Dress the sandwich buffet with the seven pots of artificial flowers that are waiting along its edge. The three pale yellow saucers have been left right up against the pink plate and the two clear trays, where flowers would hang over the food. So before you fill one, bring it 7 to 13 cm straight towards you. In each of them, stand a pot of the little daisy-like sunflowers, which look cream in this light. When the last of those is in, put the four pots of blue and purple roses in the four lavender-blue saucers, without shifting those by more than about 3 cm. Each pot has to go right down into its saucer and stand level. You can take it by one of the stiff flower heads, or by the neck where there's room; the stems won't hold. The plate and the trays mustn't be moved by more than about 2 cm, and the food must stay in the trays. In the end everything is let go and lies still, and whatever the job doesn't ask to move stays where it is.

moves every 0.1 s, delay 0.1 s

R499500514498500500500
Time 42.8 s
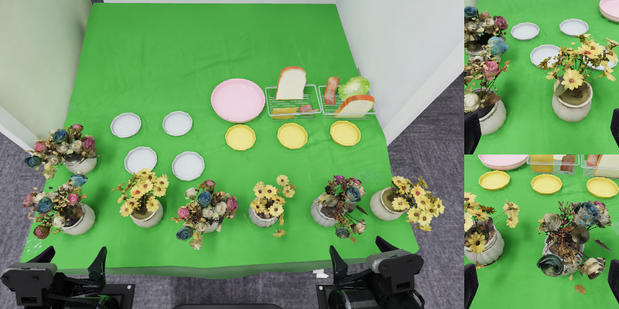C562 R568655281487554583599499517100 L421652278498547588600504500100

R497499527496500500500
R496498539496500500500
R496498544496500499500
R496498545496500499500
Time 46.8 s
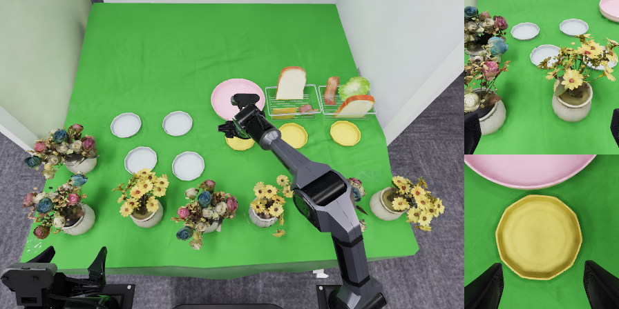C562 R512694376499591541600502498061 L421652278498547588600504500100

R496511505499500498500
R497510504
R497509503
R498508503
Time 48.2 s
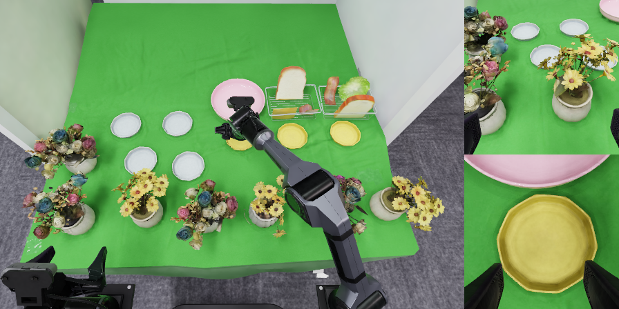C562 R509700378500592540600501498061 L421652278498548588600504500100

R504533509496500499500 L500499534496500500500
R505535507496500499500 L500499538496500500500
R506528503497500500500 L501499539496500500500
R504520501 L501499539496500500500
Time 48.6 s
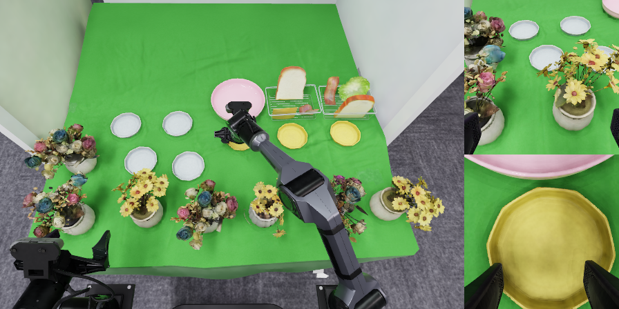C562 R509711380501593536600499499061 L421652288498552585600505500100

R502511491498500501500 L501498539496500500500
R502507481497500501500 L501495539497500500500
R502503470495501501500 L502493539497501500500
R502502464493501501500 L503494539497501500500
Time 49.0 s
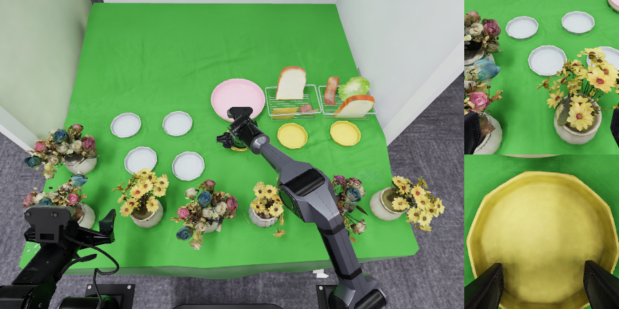C562 R511715377502594533600499499061 L421653300498558581600505499100

R499502459492500501500 L510499529495507500500
R498502457491500501500 L516503520493512500500
R498503458492500502500 L521505511492517501485
R499503460493501502500 L523506507492519501485
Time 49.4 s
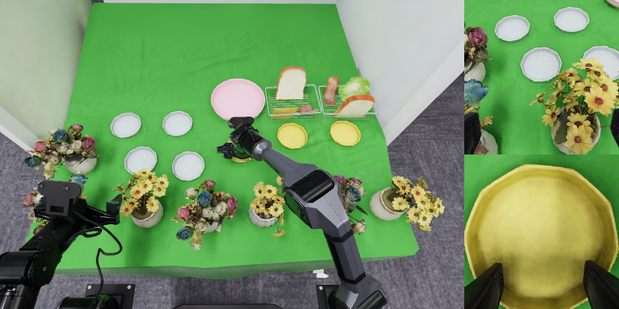C562 R511715364502597525600498499061 L424653309503564577599506491097

R499501469495501501500 L523508505492519500472
R499499477497501501500 L523510506493519499479
R499489489 L522511507493519499479
R500480496 L521511507493519499488
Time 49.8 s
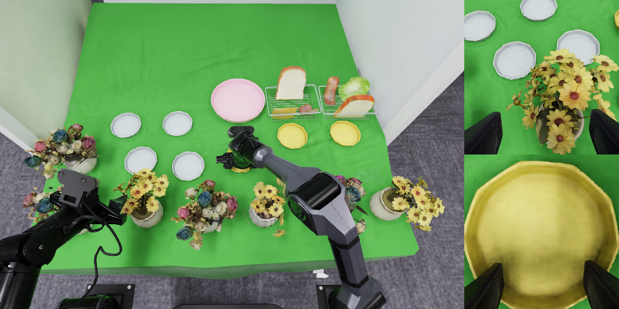C562 R511715355502598521600498499061 L431656310518570569595506470063

R500473504502501501500 L517509505493519499494
R500469508504501501500 L513507503494517499500
R500471511506500501500 L510504502495514499500
R501479508504500500500 L507502501497509499500
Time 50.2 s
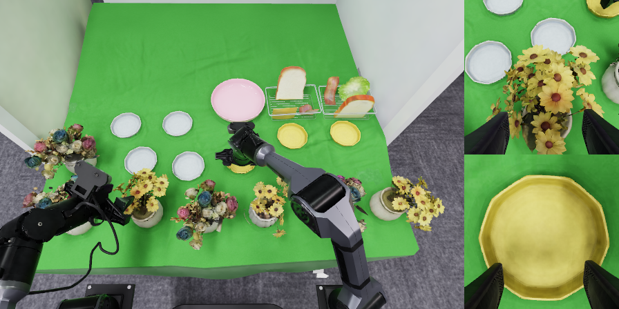C562 R510708356501597523600500498061 L435660312530576558587503451055

R502482507504500500500 L507504502498507499500
R502484506503500500500 L506504503498506499500
R502484506503500500500 L506505503498506499500
R502484506503500500500 L506505503498505499500
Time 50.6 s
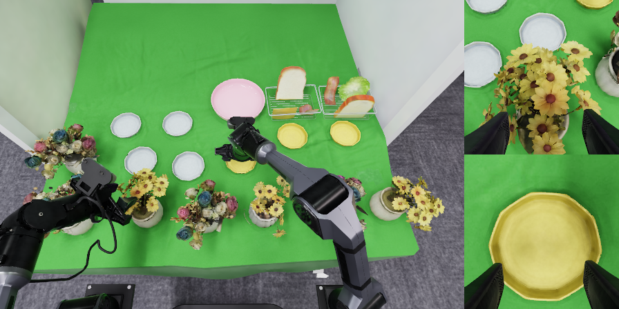C562 R510704359500597526600500499061 L437662313534577554583502445055

R502485506503500500500 L506504502499504499500
R503485506503500500500 L506504502499504499500
R503485506503501500500 L505504503499504499500
R502486505503501500500 L505504503498504499500
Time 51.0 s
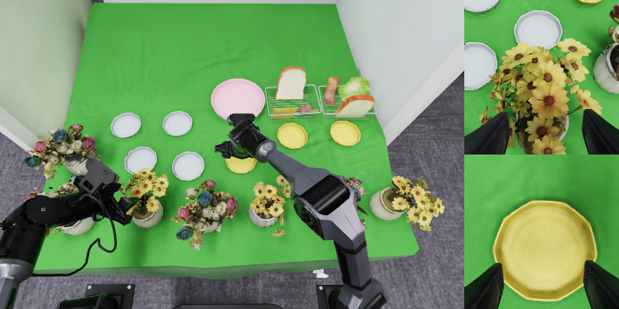C562 R510701360501596528600500499061 L437664313536578551581502441055

R502489504 L505502502499502499500
R503492502 L504499502
R502493501 L504498501
R502494501 L503498501
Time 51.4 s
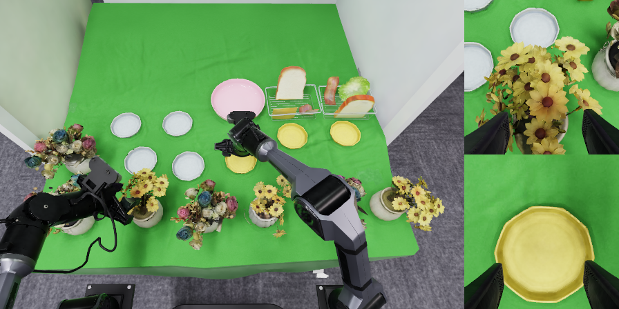C562 R510700361501596529600500499061 L438665314537579549579501439055

R502494501 L503498501
R502496501 L502498502
R502497501 L501499501
L501499501
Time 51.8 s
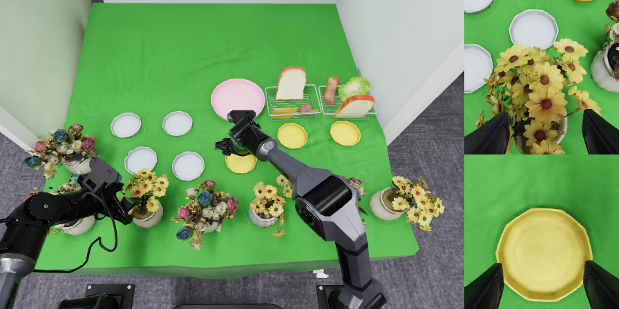C562 R510698361501595530600500498061 L438665314537579550579501439055

hold
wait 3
R505489502 L504506504
R510478503 L508511509500499499500
R520481508501500500500 L509516511
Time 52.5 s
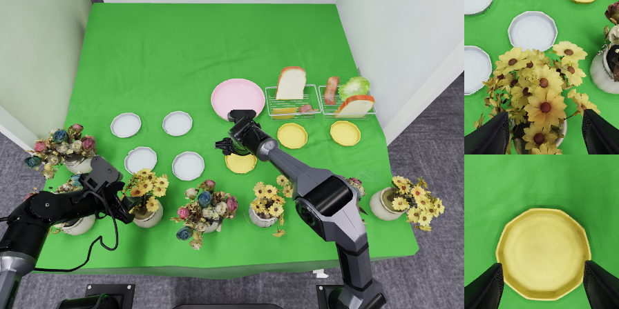C562 R510697361501595531600500498061 L439665315538578550579501438055

R529489513 L508519510
R534501515501500501500 L507521509
R536510515501499501500 L507521508
R535510515502499501500 L504515505
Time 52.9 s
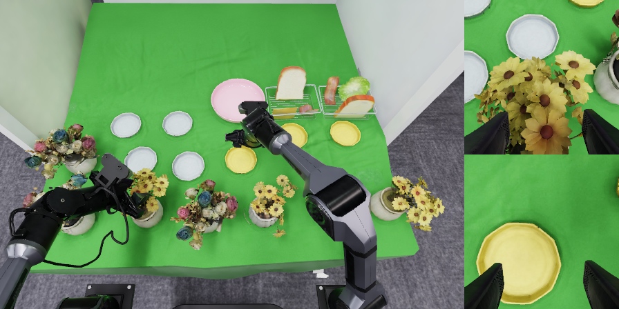C562 R520692365502595532600499497061 L443670319538578550580500440055

R534508516503498501500 L502509502
R533505516503498501500 L500504499
R534504516503498501500 L500503498
R534504515503499501500 L499504498
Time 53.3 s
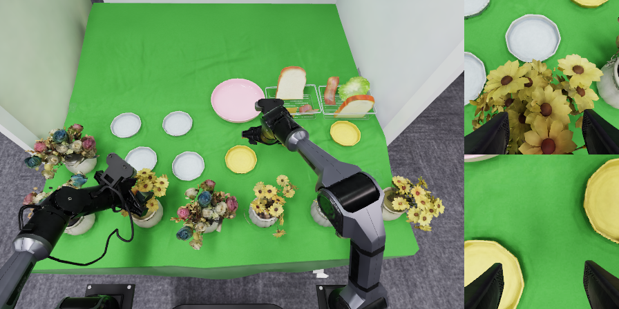C562 R532694370502594534600499498061 L443672320538578550580500440055

R534504514503499501500 L499503498
R535503515503499501500 L499503498
R534502515 L499502498
R523501510
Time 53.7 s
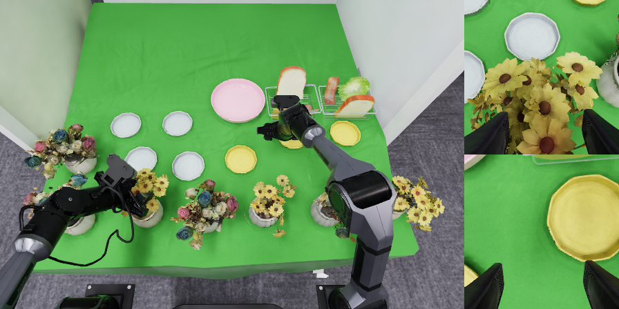C562 R543695374502593536600499498061 L443673320538578550580500440055

R520502509
R518502509
R518502511502499502500
R514502510503499501500
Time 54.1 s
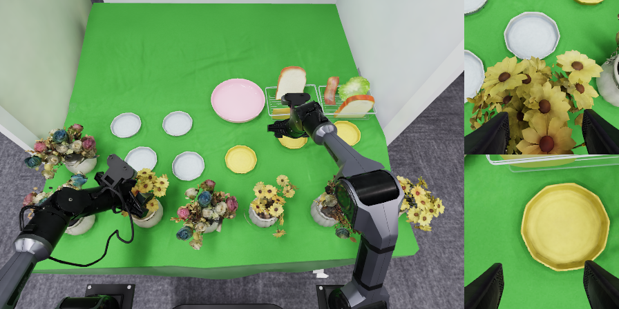C562 R551695376501593536600499498061 L443673320538578550580500440055

R509505509
R506509507
R506512506
R506514504
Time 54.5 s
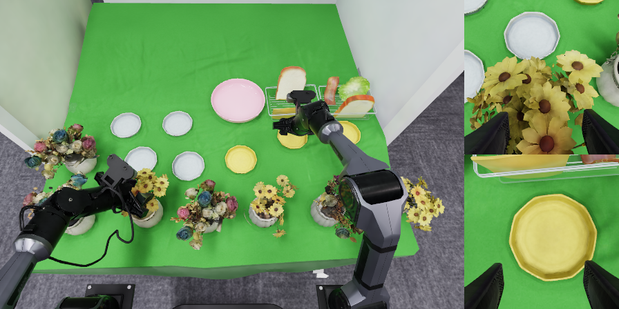C562 R554694379501592539600499499061 L443673320538578550580500440055

R506516503
R505517502
R505517502
R504514501
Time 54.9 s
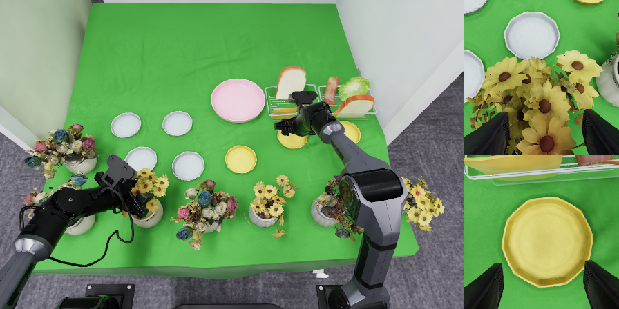C562 R556696380501592539600499499061 L443673319538578550580500440055

R502512501
R501510501
R501509501
R500509500
R500508501
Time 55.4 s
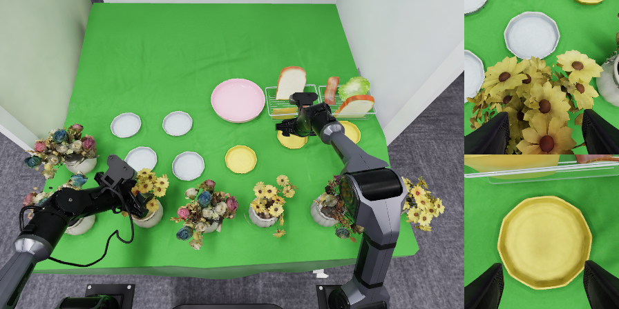C562 R557698380501592539600499499061 L443673319538578550580500440055

R501507500
R501505500
R500502500
hold
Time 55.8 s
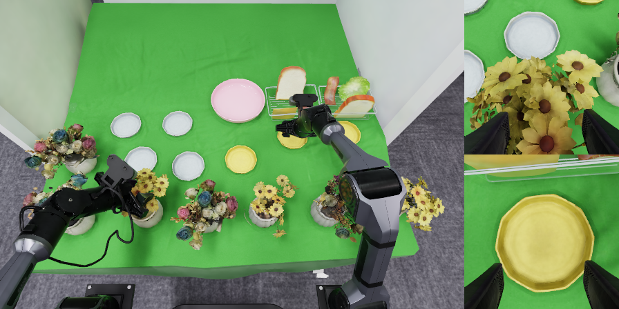C562 R557700380500592539600500499061 L443673319538578550580500440055

hold
hold
R501512504499500500500 L501500500500500500460
R501525509498500500500 L501500500500500500460
R502532510497501500500 L500500501500500500460
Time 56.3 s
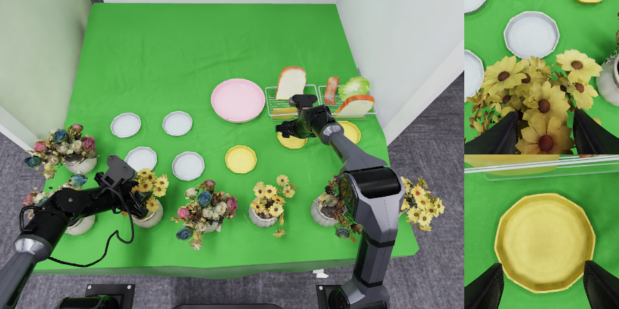C562 R557702380500593538600500499061 L443674319538578550580500440038

R502531510 L500499501500499500466
R501523507 L500499501500499500466
R500517504 L500499501500500500466
R500508494500500501500 L500497501
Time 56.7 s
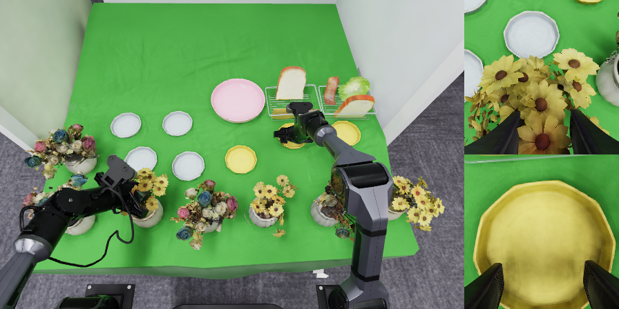C562 R557713381500594534600500499061 L443674319538578550580500440036

R501504483498500501500 L499494502
R502502471495501500500 L500488502
R501502462492501500500 L500482502
R501502457491501500500 L500475503
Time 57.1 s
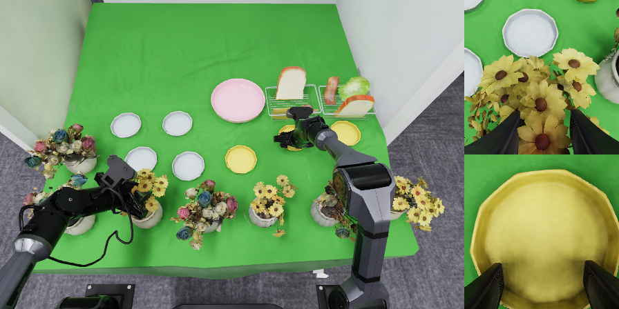C562 R557715376500594533600500500061 L443673319538579548580499439036

R499502455491501500500 L500470504503499499490
R499502455491500500500 L500476504503499499490
R499502456491500500500 L500483504503499499490
R497501465493500500500 L499489504
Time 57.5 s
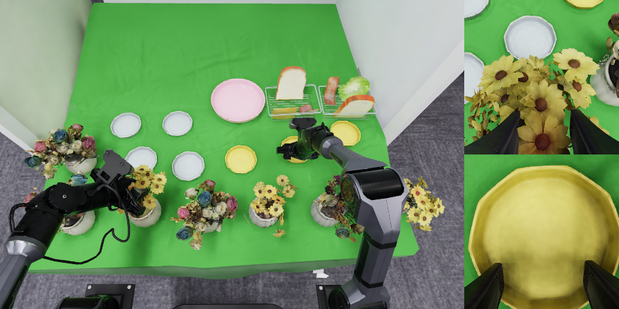C562 R559715363500597525600500499060 L443668319538579548580499439036

R497500474496500500500 L499491504
R497490485 L499491504
R497481494 L500491505503500500490
R497472503501501500500 L500492504
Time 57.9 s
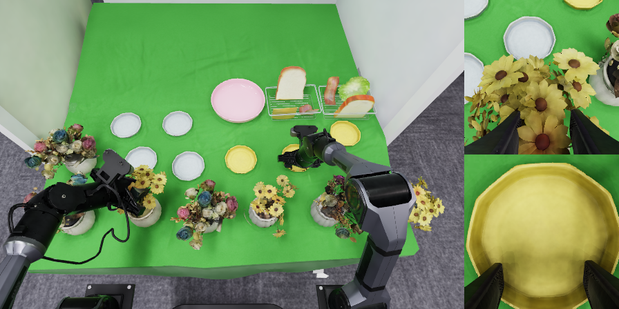C562 R559714356500598521600500499060 L444667319538579548579499439036

R497468509504501500500 L500495503
R496469511506500500500 L500498501
R496477508504500500500
R497481507503500499500
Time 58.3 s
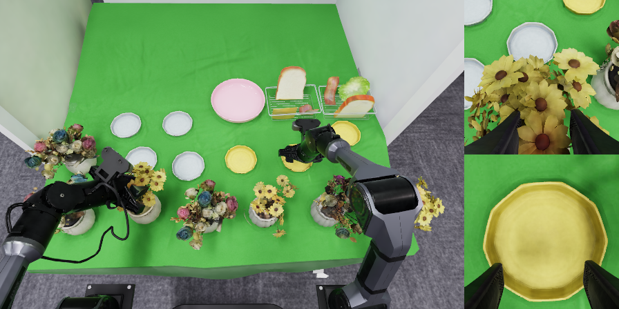C562 R558707359500597524600501498060 L444665320538578550579500439036

R498482506503500499500
R498482506503500499500
R498482506503499499500
R498483506503499499500
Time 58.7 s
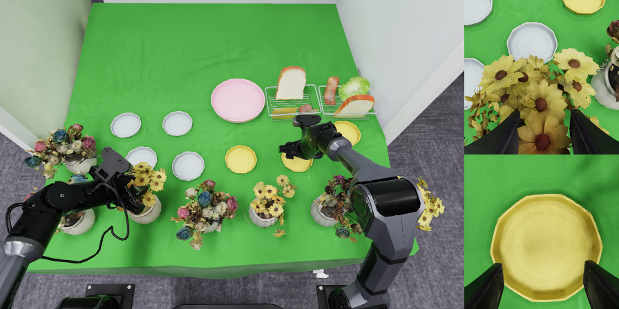C562 R558704360500596527600501498060 L444665320538578550579500439036

R498483505503499499500
R498483505503500500500
R498484505
R499487504
